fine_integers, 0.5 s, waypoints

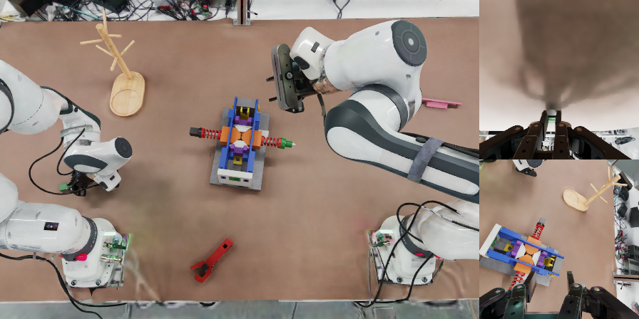R 326 -64 426, 34 46 -82, 88 16 45, 43. L 186 647 23, -17 77 -62, -98 -21 1, 12. Camera -86 22 1039, 34 0 -94, -1 -100 0
32630,-6390,42626,-17986,-23948,-9383,4269,18563,64676,2277,-18819,15270,9220,1154

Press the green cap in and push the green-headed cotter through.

32637,-6385,42645,-17981,-23956,-9377,4318,24429,62769,11554,-18705,15343,9142,31
